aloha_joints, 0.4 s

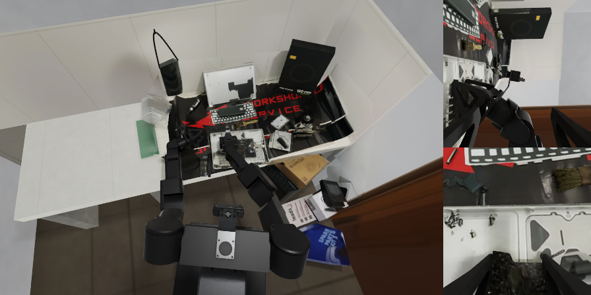R joints -46 -7 52 -41 -36 -28 41, 618 21 32, 60 8 -80, 15 -99 1, 51. L joints 29 -7 10 59 92 -3 -69, 576 167 160, 54 -84 1, -3 0 100, 74. Camera -40 12 1292, 43 3 -90, 8 -100 1
[0.498, -0.129, 0.169, 1.026, 1.608, -0.055, -1.204, 0.74, -0.800, -0.120, 0.902, -0.714, -0.636, -0.489, 0.714, 0.51]

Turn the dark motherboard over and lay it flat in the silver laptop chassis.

[0.498, -0.129, 0.169, 1.026, 1.608, -0.055, -1.204, 0.75, -0.800, -0.119, 0.906, -0.716, -0.633, -0.495, 0.713, 0.75]
